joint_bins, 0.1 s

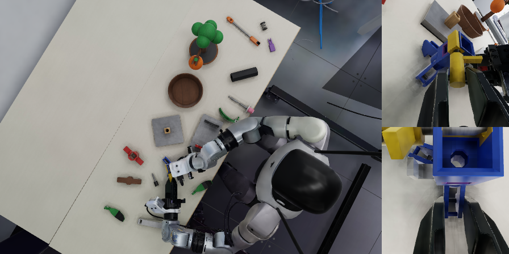R joints -74 14 50 39 67 59 -33, 269 167 18, 34 39 -85, 76 -65 1, 16. L joints -10 48 19 17 -41 50 -72, 261 231 64, 54 -80 -27, -45 -54 71, 14. Camera 293 65 1083, 2 -3 -100, -83 -56 0

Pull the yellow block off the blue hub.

128 128 128 128 128 128 128 13 131 129 129 128 128 127 126 0
